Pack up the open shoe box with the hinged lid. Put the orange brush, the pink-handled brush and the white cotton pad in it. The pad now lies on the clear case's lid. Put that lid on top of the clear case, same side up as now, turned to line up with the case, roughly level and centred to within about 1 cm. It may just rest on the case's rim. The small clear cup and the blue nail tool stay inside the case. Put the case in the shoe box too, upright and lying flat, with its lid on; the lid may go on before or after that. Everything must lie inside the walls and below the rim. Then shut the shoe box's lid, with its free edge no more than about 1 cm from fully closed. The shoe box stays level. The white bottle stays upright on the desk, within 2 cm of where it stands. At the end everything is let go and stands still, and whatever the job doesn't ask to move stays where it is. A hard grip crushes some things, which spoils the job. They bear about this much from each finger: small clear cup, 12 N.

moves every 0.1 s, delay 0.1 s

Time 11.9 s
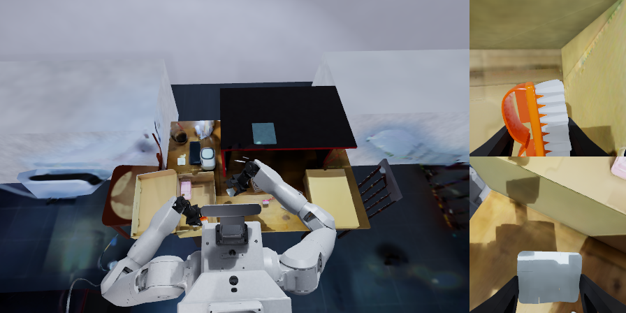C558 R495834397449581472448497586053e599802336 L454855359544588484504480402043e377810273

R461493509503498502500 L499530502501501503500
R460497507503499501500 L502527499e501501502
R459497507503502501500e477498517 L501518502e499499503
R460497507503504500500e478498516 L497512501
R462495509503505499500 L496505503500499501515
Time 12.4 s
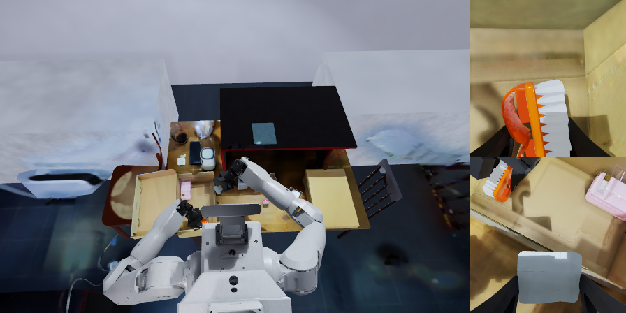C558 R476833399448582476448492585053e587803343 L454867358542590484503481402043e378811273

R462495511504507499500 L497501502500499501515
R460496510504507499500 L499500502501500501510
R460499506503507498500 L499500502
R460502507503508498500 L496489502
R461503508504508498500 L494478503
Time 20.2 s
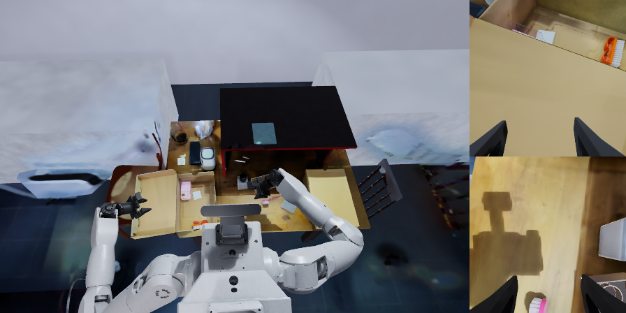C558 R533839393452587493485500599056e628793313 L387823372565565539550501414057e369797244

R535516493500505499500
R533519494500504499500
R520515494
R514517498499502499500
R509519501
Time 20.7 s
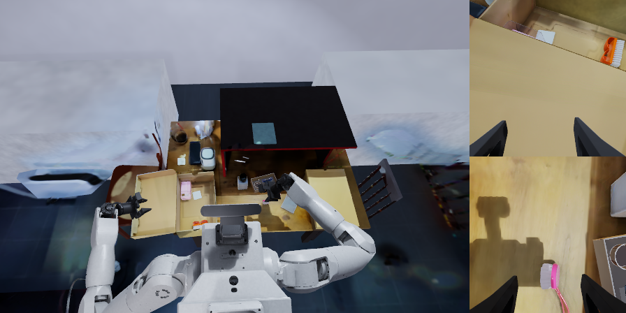C558 R546845391453588495490500600056e634789306 L387823372565565539550501414057e369797244

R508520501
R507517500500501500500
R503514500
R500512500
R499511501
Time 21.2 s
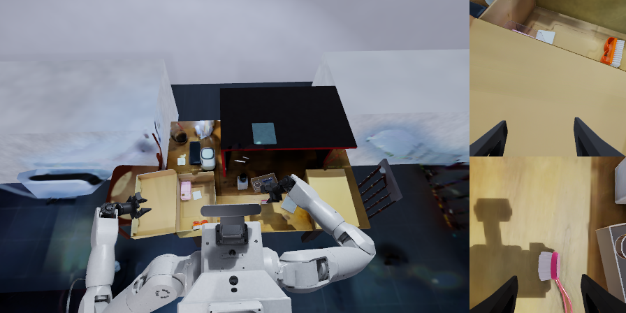C558 R549851393453588496491500600056e634790305 L387823372565565539550501414057e369797244

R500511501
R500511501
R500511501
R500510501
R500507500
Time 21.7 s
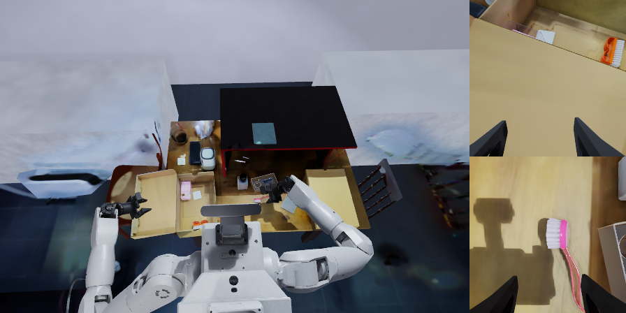C558 R549854393452588496491500600056e633791305 L387823372565565539550501414057e369797244

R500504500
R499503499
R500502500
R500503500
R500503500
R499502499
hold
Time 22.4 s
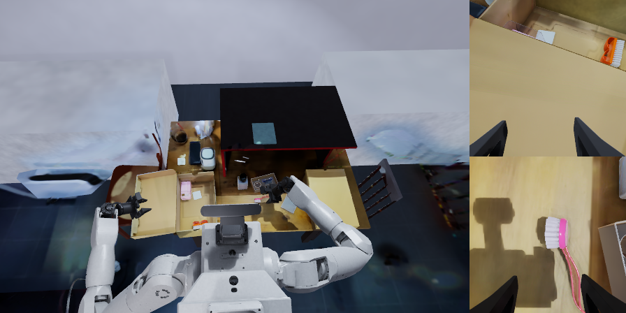C558 R549855393453588496492500600056e632792305 L387823372565565539550501414057e369797244

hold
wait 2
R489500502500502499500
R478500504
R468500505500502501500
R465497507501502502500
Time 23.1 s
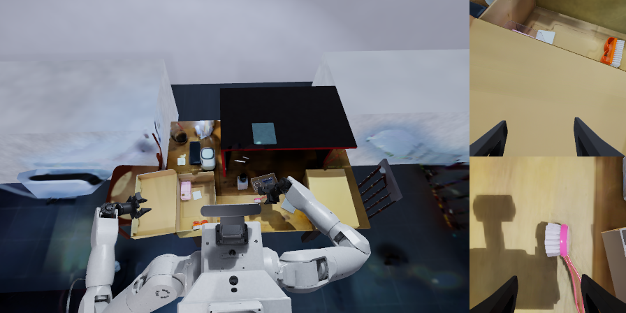C558 R542857393453588497494500600056e629794306 L387823372565565539550501414057e369797244

R477505507
R487514504
R496521502
R500523501
R501522500
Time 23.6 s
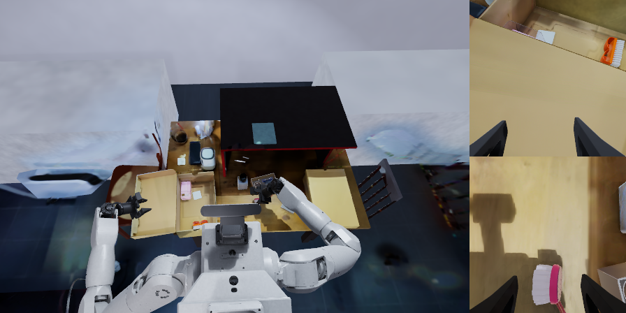C558 R535863396452588499495499600056e623800308 L387823372565565539550501414057e369797244

R501522499
R500513500499500500495
R499504499499500500495
R500499501500500500490
R501499500500500500490
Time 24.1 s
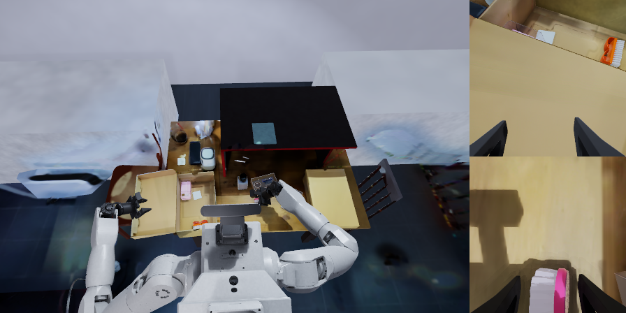C558 R536869395453588498496500600047e622802308 L387823372565565539550501414057e369797244

R501499501500500500490
R501499501500500500490
R501499501500500500490
R501499500500500500490
R500500500500500500490
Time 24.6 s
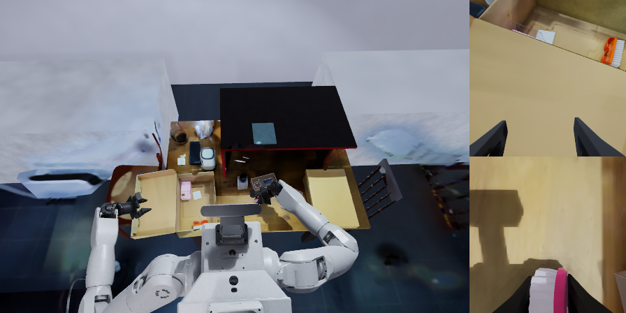C558 R536869395453588498496500600027e622802308 L387823372565565539550501414057e369797244

R500500500500500500490
R500500500500500500490
R500500500500500500495
R500500500500500500495
R500493499500500500495
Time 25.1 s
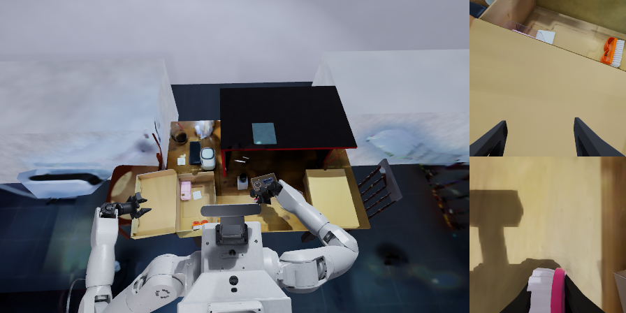C558 R536869395453588498496500600023e622801308 L387823372565565539550501414057e369797244

R500485497500500500505
R499475496
R501470496
R502473496
R501477497
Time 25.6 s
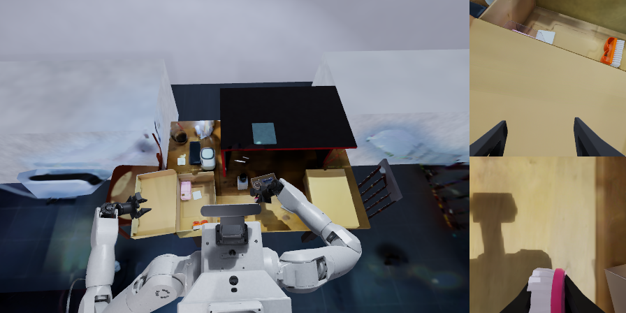C558 R535859393453588498495499600023e625799308 L387823372565565539550501414057e369797244

R501487498
R500495499
hold
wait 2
R490494499500499500500
R480488499500497501500
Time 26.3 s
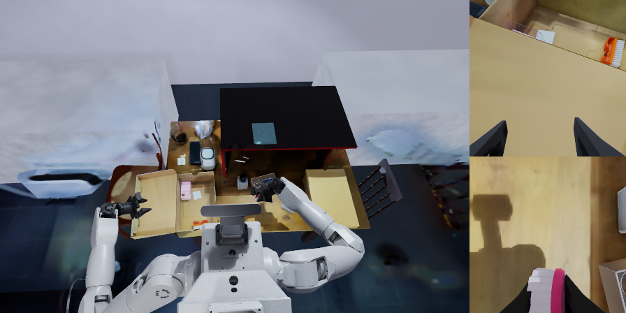C558 R536855393453588498495500600023e625798309 L387823372565565539550501414057e369797244

R470482500501495502500
R463480499501495502500
R462480499501495502500
R463480500502495502500
R464480501502495502500
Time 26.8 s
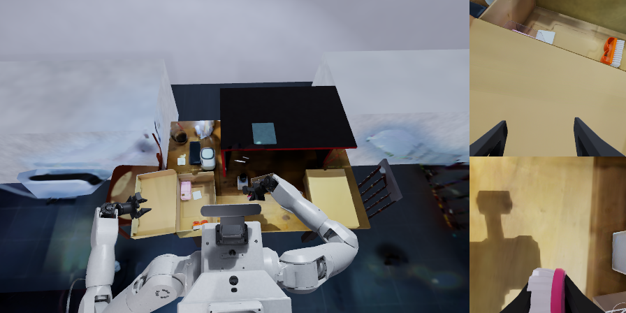C558 R520847392451587495488499599023e620800314 L387823372565565539550501414057e369797244

R464480499501495502500
R464479499501494502500
R464479500502494502500
R464480500502495502500
R464480500502495502500
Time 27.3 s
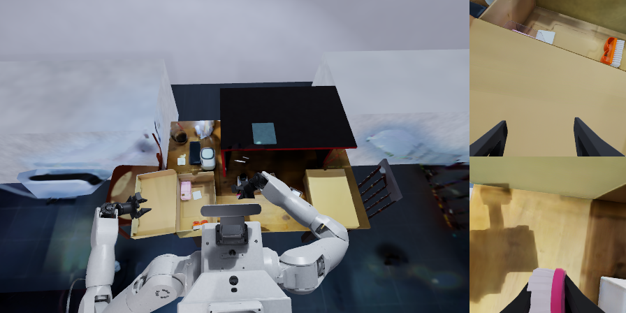C558 R504838390450586492479497598023e612802323 L387823372565565539550501414057e369797244

R463482499501495502500
R462482500502495501500
R461485501502495501500
R460486501502495502500e470509518
R460490501501496502500e468509516
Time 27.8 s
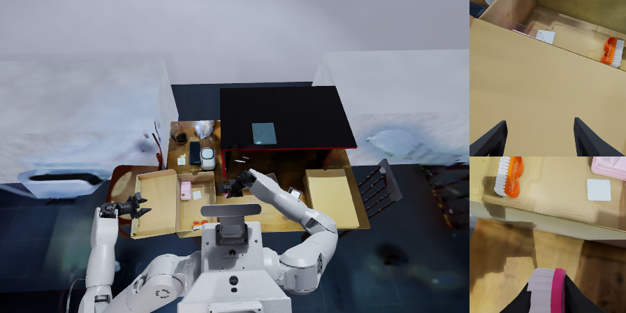C558 R487831389449585490471494595023e600805331 L387823372565565539550501414057e369797244

R460493500501496501500
R460496500501496501500
R460495503502496501500
R459498503502496501500
R460500503502497501500
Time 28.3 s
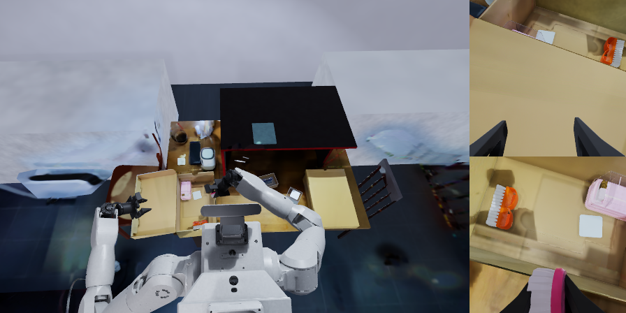C558 R468829388448585487465492593023e586807338 L387823372565565539550501414057e369797244

R460502502502497501500
R460503503503497500500
R459504504503497500500e463506508
R459503504502497501500e462505506
R461508504501497501500
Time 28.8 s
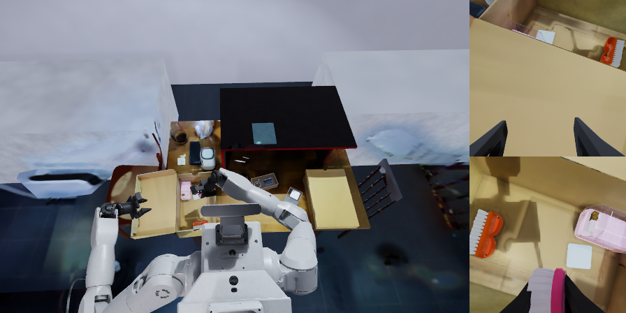C558 R450832389449585488461489591023e570809343 L387823372565565539550501414057e369797244

R465514506502497501500
R476523511502498500500
R486529515502499499500
R498533518
R504534518501501498500
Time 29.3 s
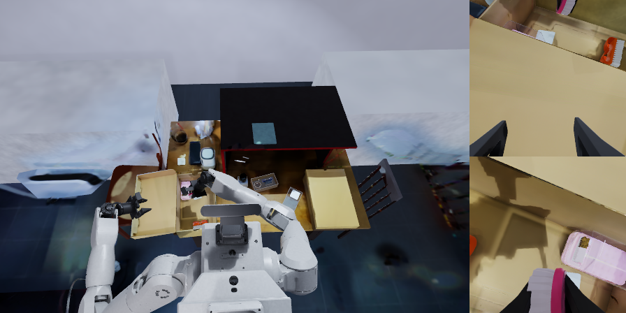C558 R439843393450586488457488590023e559810344 L387823372565565539550501414057e369797244

R507534517501501498500
R507534517
R506532514501500498500
R504530512
R501527507
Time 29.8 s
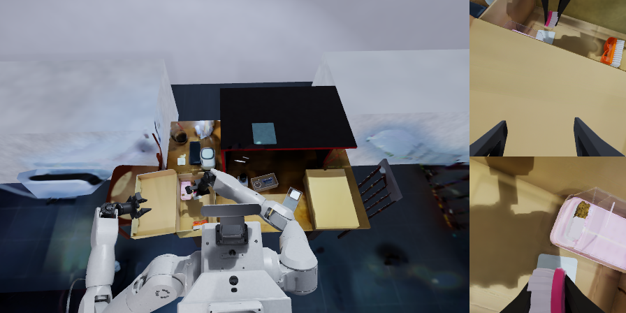C558 R443859402452587490458487590023e557811343 L387823372565565539550501414057e369797244

R499525503
R499520499
R498515497
R498507498500500500524
R498502500500500500524
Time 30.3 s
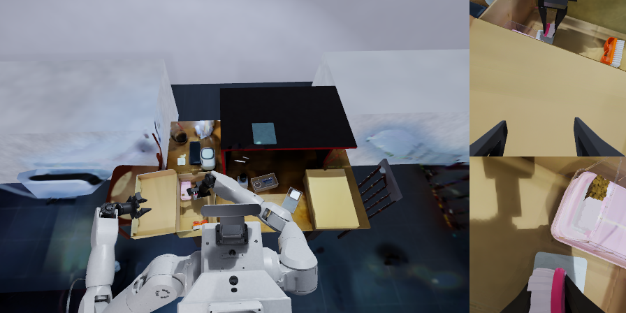C558 R444867403452587490458488590030e555812342 L387823372565565539550501414057e369797244

R498500500500500500516
hold
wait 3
R500492500
R500484500
R501471500500501501500
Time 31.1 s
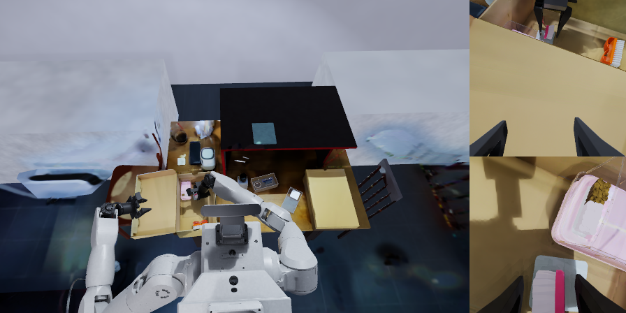C558 R443865402452587489458488590045e555811342 L387823372565565539550501414057e369797244

R502462502500502502500
R506458504500503503500
R507459505500504503500
R505468502499503502500
R503475500499502502500
